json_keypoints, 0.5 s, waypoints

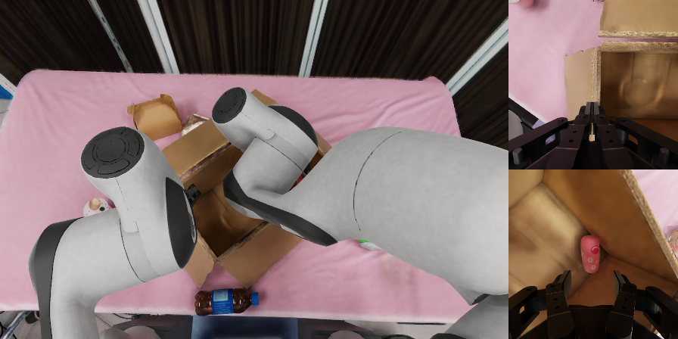R 438 -113 127, 0 -42 -91, -6 -90 42, 50. L 298 136 214, 0 0 -100, 65 -76 0, 1. Camera 161 -19 855, 36 0 -93, 2 -100 1
{"right": {"points": [437.0, -61.9, 235.6, 439.8, -81.1, 112.2, 435.3, -144.1, 141.5]}, "left": {"points": [298.2, 136.2, 333.8, 304.7, 127.7, 213.8, 290.9, 143.7, 213.8]}}

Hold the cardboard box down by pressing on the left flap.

{"right": {"points": [443.7, -65.8, 223.8, 449.6, -82.8, 100.1, 443.8, -146.4, 128.3]}, "left": {"points": [296.6, 135.9, 334.7, 302.6, 128.2, 214.7, 289.4, 143.5, 214.8]}}
